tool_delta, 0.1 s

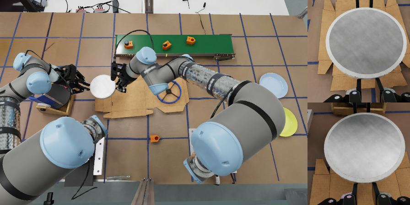R -190 831 367, -53 85 -2, -3 1 100, 24. L -356 832 360, 54 84 3, 4 0 -100, 25. Camera 987, 1 95 31, 100 -1 0

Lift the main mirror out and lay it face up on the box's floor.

R487501498500502499499 L511500519500501500499
